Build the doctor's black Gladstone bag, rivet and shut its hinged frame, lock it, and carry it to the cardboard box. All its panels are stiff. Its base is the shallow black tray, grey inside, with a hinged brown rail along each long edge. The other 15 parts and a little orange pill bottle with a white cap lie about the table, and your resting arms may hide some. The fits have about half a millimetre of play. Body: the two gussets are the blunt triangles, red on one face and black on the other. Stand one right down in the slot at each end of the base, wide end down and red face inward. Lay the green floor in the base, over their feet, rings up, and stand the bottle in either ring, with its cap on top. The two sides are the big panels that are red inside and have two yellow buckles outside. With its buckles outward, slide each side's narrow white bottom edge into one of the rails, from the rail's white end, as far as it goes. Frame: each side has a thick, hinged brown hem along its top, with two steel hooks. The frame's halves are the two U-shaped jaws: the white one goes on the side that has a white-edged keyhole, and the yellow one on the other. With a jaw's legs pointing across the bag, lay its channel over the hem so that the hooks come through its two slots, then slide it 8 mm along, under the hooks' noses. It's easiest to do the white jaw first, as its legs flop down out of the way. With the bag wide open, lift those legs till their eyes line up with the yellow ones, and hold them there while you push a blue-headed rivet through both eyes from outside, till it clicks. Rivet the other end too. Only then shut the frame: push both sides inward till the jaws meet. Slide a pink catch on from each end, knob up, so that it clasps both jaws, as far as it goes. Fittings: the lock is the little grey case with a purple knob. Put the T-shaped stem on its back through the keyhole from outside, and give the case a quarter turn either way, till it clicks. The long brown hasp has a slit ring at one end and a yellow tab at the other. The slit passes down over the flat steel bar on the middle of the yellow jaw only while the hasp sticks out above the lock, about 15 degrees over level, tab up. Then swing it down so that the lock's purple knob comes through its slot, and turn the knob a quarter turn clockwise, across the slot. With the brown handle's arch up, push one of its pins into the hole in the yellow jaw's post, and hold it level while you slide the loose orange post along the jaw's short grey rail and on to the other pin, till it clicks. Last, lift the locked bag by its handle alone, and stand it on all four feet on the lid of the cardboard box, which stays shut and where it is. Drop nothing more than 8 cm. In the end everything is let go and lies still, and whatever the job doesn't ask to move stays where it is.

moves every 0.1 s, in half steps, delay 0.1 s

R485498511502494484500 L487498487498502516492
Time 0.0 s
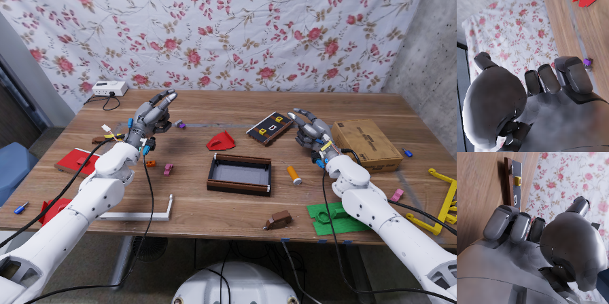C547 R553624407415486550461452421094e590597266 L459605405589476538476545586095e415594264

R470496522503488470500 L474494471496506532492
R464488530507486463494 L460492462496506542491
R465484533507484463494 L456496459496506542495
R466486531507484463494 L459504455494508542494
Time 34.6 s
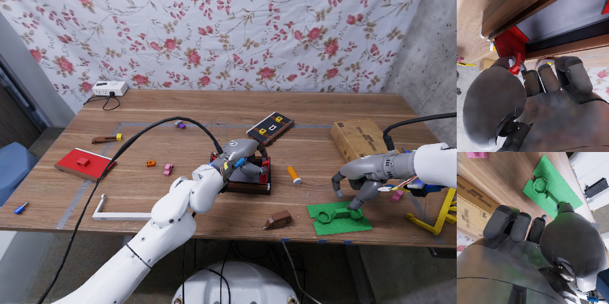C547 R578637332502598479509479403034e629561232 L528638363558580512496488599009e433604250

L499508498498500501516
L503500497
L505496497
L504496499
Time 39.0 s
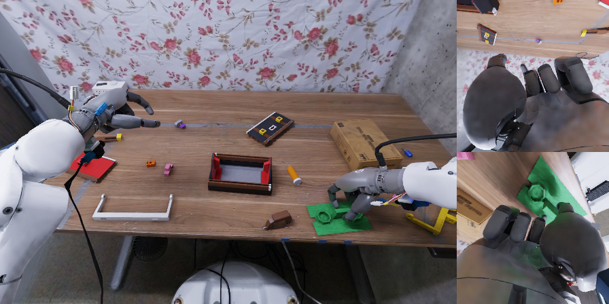C547 R578648331503598479510479403034e627564231 L451594366553577536447497585038e415597229

L427512505499484498500
L412512508499480498500
L435512505497486497500
L435512505497486497505
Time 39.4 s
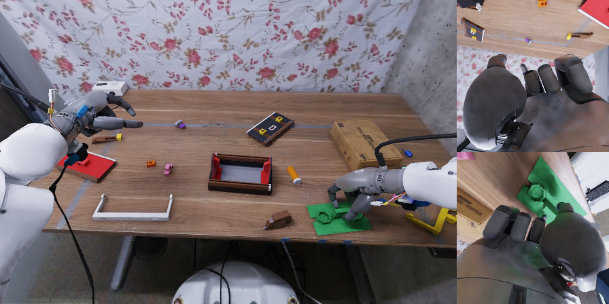C547 R578648331503598479510479403034e627564231 L439596367551577540439498580038e416597227

L425514505499484498505
L412514506499480498500
L436514503498484500500
L437514503498486500500
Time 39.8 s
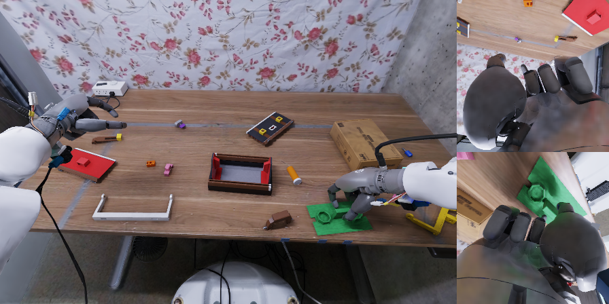C547 R578648331503598479510479403034e627564231 L426598368547576544432500573042e416597226

L427518505497484497500
L412522506497480497500
L435514505499486498500
L439516504500488498500
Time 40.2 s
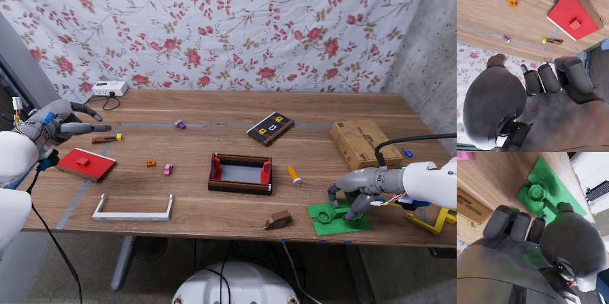C547 R578648331503598479510479403034e627564231 L414601368545576546426503567042e416597226

L429522506499484498500
L417528505499480498500e493498504
L439518504499486498500e491496504
L442524502498488500506
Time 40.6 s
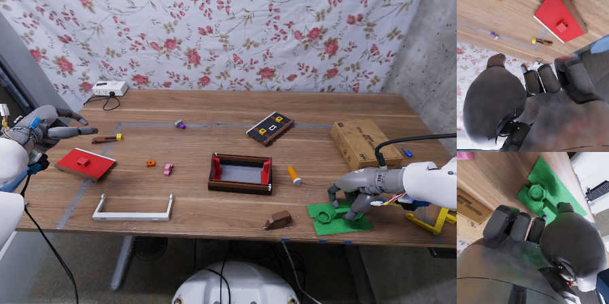C547 R578648331503598479510479403034e627564231 L404605369542576550421504561042e416597227

L433532505498486500506
L423538504499484498500
L444526503499488498500
L448536502499490498500
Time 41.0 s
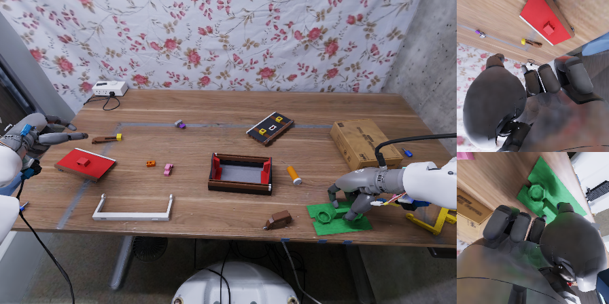C547 R578648331503598479510479403034e627564231 L393612370539576552416506554047e416597228

L446546503500488498500
L438560502499486498500
L457542500499490498500
L461544501499492498506
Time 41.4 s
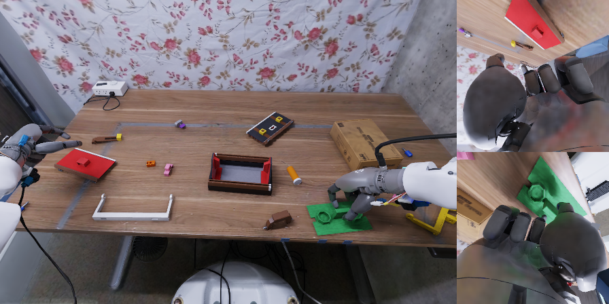C547 R578648331503598479510479403034e627564231 L386620371537576554414507550047e417598229

L458554502500490500506
L455568499499488498500
L469552499499492498500
L473542500499494498500
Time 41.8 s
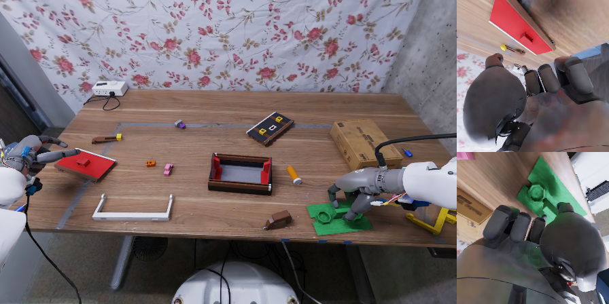C547 R578648331503598479510479403034e627564231 L379630371535576555411507546052e418598231

L473536502
L473536500498494500500
L475530500498494500500
L479522501
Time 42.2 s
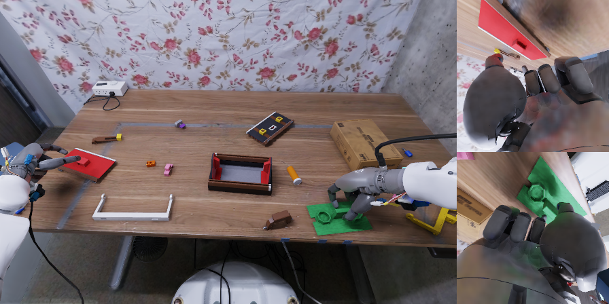C547 R578648331503598479510479403034e627564231 L376637372534576555410508543052e418599232

L482520500500496500500
L484516500
L486516499500496500500
L486514499
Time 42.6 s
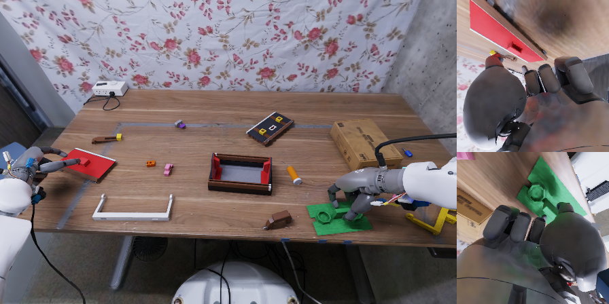C547 R578648331503598479510479403034e627564231 L374640372533576556410508542052e419599233

L486516499500496498500
L486512499
R500500500500500500464 L488506499
R500500500500500500464 L490502500
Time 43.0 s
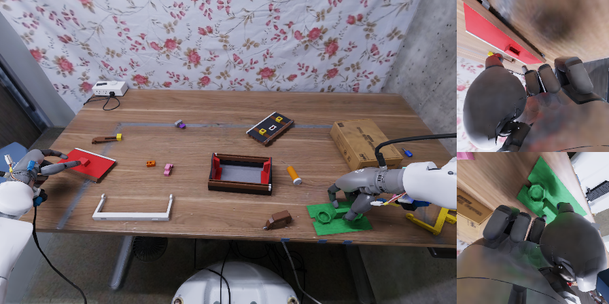C547 R578648331503598479510479403022e627564231 L373642372533576556410509542052e419599234

R500500500500500500492 L492500500
R500500498500500500493 L492500498
R500500498500500500493 L490500498
L492500498
L494500499
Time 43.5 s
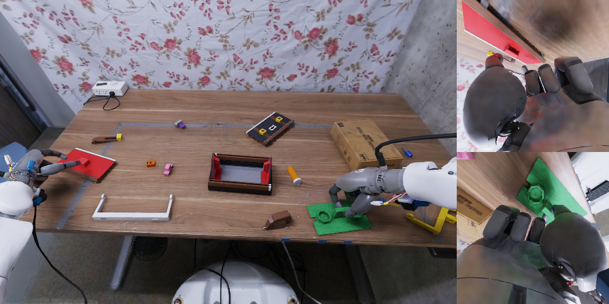C547 R578647331503598479510479403010e627564231 L373642372533576556409509542052e419599234

hold
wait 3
R500472500
R498442500
R487414509
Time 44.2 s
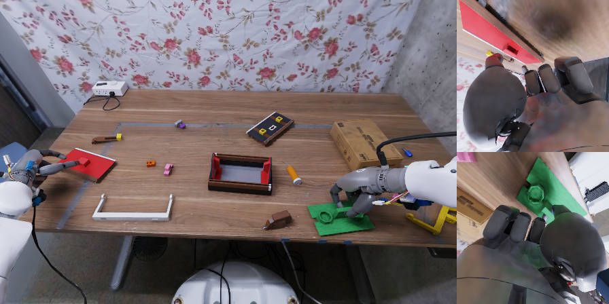C547 R578645330503598479510478403010e628564231 L372642372533576557409509541052e419599234

R478404513502502500493
R455402526504504501493
R437400538504506501493
R431422541504504499493
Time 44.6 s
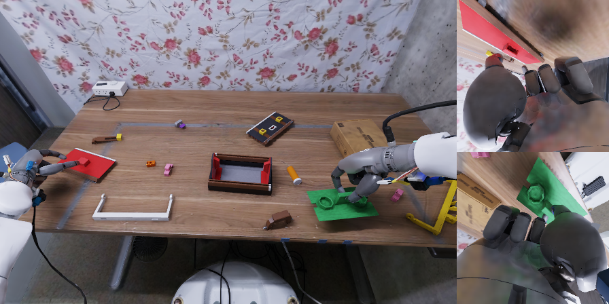C547 R571626333501597478506478403010e629561236 L372642372533576557409509541052e419599234

R434442542506502499493e497506573
R435454538504502499493e491520574
R451462533
R450460537506502501493
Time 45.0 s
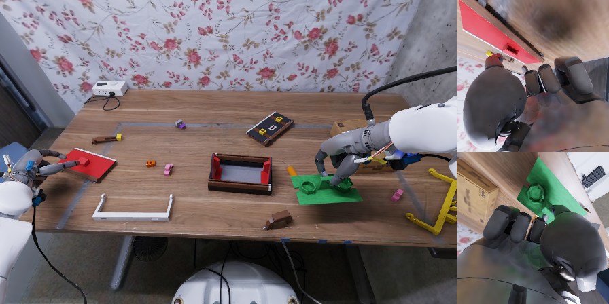C547 R559618338501598478504478402010e628563249 L372642372533576557409509541052e419599234

R446466538506506501493
R429464540506506501493
R447468533
R443468532505502503493e481502570
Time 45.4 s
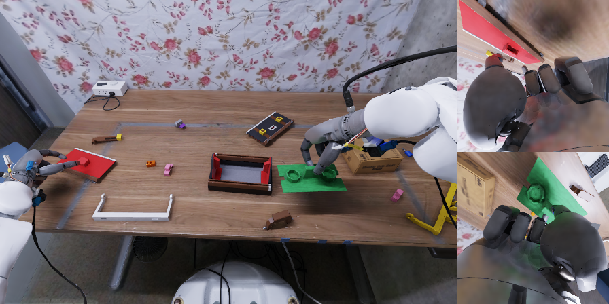C547 R551615343501598479499479402010e624566260 L372642372533576557409509541052e419599234

R442472535504504501493e472500582
R429470538504504501493
R447470533
R445476530503502503493e469492569
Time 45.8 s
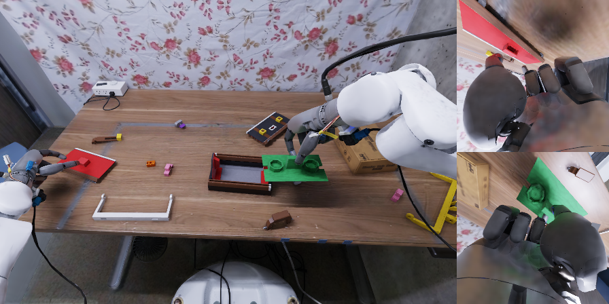C547 R540612348500598481496481402010e619569273 L372642372533576557409509541052e419599234

R443480534502506500493e462486579
R431476539502506499493
R447476531
R444486528504502501493
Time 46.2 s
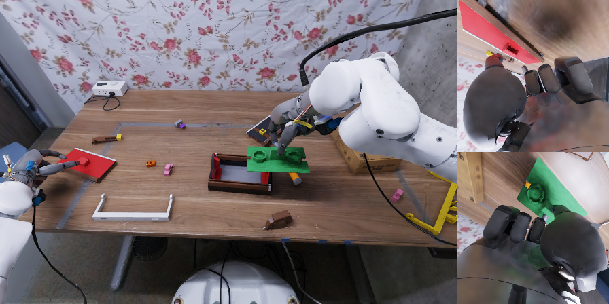C547 R530609354499598481492481402010e611568286 L372642372533576557409509541052e419599234

R441494533502506500493e455474565
R428494536502506500493e445466575
R450488529
R457504527
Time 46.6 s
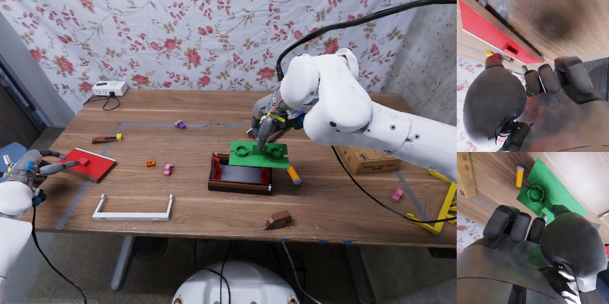C547 R519610358498598481489481402010e602566297 L372642372533576557409509541052e419599234

R461522526504504501493
R460532519e466488531
R466526514e472480530
R480510514500502498493
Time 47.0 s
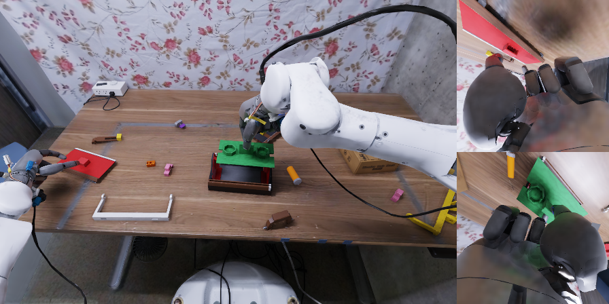C547 R511615362497598482487482402010e595566302 L372642372533576557409509541052e419599234

R488508514
R492516506
R497518505
R496518501e499492506
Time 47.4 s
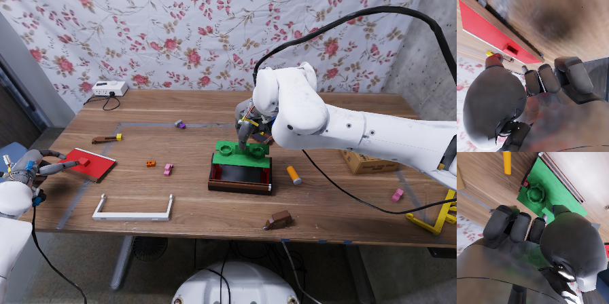C547 R509617364497599483486483402010e593565304 L372642372533576557409509541052e419599234

R496516501e499490506
R499512504
R500510508
R499510504
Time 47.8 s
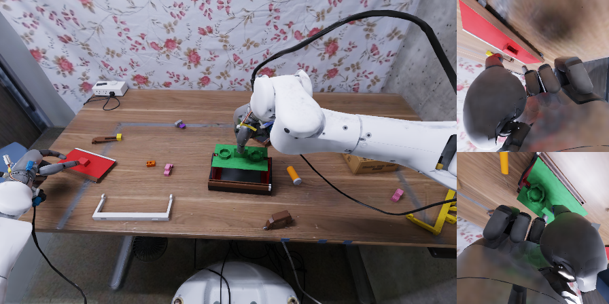C547 R508620365497599483486483402010e593565304 L372642372533576557409509541052e419599234

R498508500
hold
hold
hold
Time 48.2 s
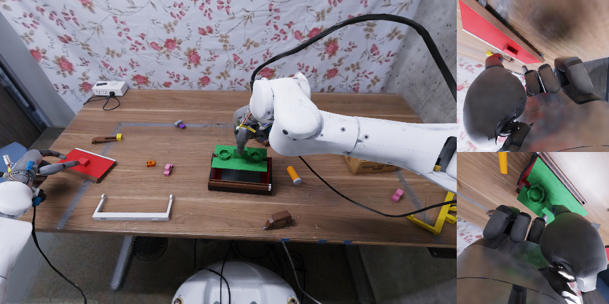C547 R508621365497598483486483402010e592565304 L372642372533576557409509541052e419599234

hold
R506504501502502499493
R510506502504502499493
R509506504504500499493
R506504501
R504502501
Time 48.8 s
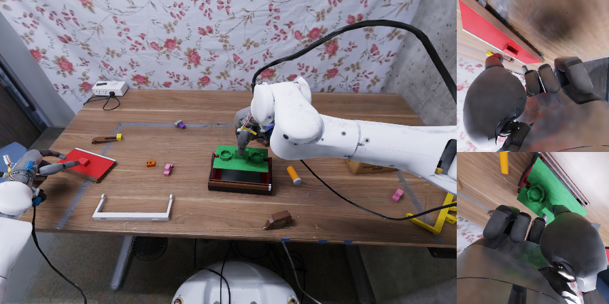C547 R509622365497599485486485402010e593566303 L372642372533576557409509541052e419599234

hold
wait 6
R500506500
R498512500
R500512500
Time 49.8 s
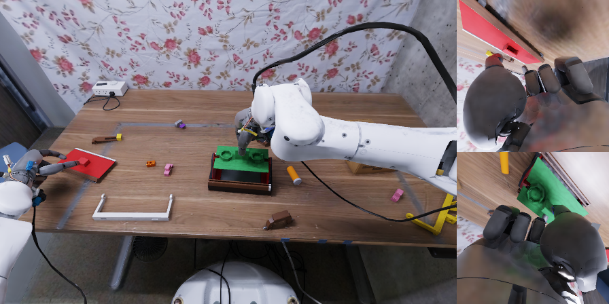C547 R509623365497599485486485402010e593567302 L372642372533576557409509541052e419599234

R500512500
R498514500
R498512500
R499514498
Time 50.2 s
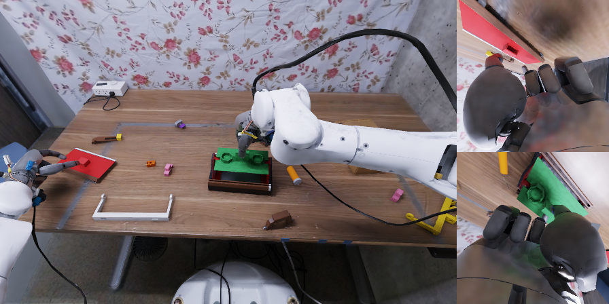C547 R510626365498599486486485402010e593568302 L372642372533576557409509541052e419599234

R498514500
R499512498
R499512498
R498514500
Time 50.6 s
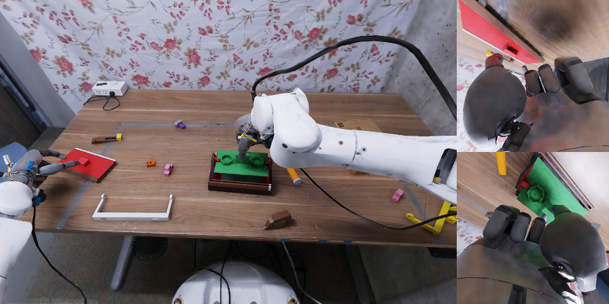C547 R510628365498599486486485402010e593569301 L372642372533576557409509541052e419599234

R498512500
R499514498
R498514500
R499512498
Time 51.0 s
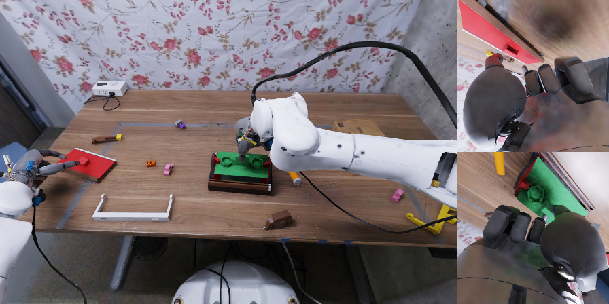C547 R510630365498599486486486402010e592570300 L372642372533576557409509541052e419599234

R499512498
R498514500e495518488
R498514500e495518488
R499516498
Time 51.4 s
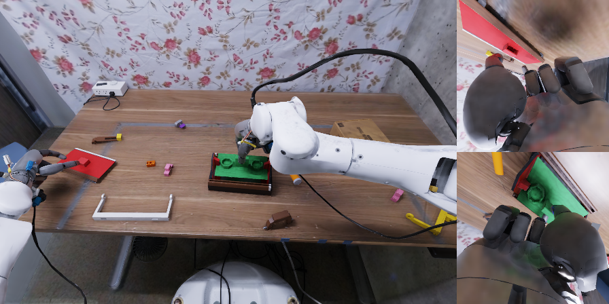C547 R510632366498599486486486402010e592572299 L372642372533576557409509541052e419599234

R499516498
R498510500
R499512498501500496493
R498512500500500492493
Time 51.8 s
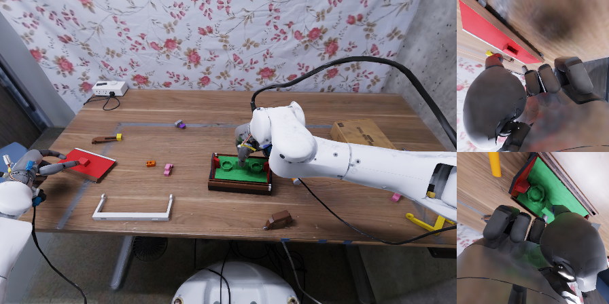C547 R510635365498599486486486402010e592574298 L372642372533576557409509541052e419599234

R497510497
R496506501499500496493
R500510500498500493493
R500512500498500493493
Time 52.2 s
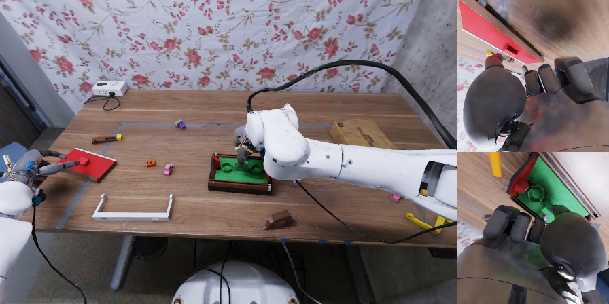C547 R510637365502599486485486402010e589574299 L372642372533576557409509541052e419599234

R498510500
R499508498e495510495
R499506496e498512491
R499508496
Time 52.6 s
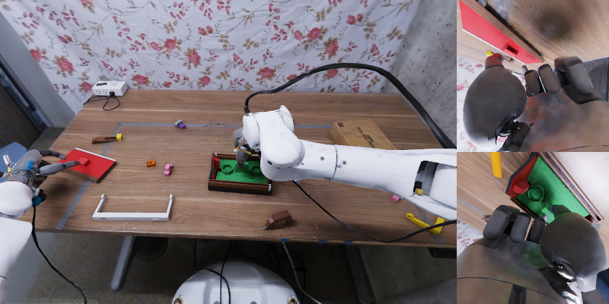C547 R510638365505599485485486402010e588574300 L372642372533576557409509541052e419599234

R499508498
R494508499
R492506500
R490504500
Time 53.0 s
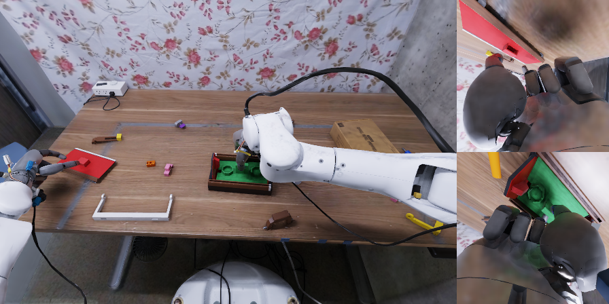C547 R510640365505599485484486402010e588575299 L372642372533576557409509541052e419599234

R492504498
R494506499
R496506499
R497506497
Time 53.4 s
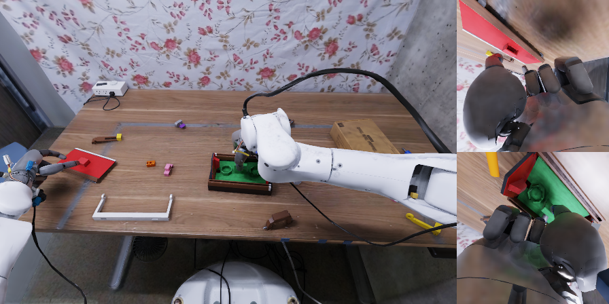C547 R509640366505599485484486402010e587576299 L372642372533576557409509541052e419599234

R497506495
R497508495
R499510498
R499512498500500502493
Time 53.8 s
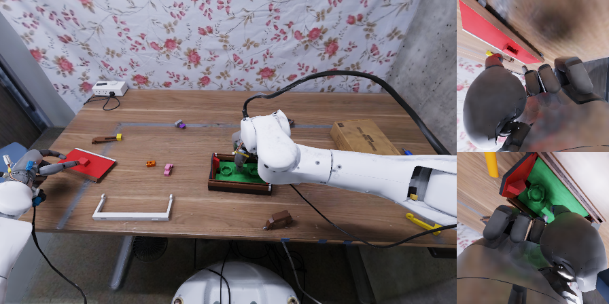C547 R509641366505599485484486402010e587576298 L372642372533576557409509541052e419599234

R499512498499500504493
R501514496500500508493
R503514497500500510493
R503514495500500508493
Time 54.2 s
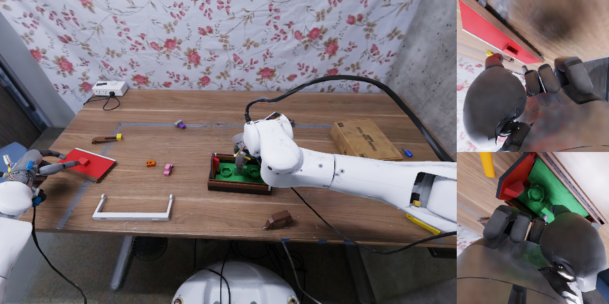C547 R509643366501599486485486402010e588578296 L372642372533576557409509541052e419599234

R503514495499500506493e508522473
R503514495e503518480
R501514494
R501512496
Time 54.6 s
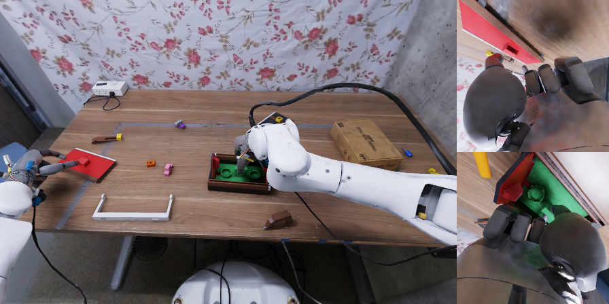C547 R509645366498599487486487402010e590581292 L372642372533576557409509541052e419599234

R500500500500500500493
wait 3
R500502500500500500524
R500502500500500500524
R500502500500500500516
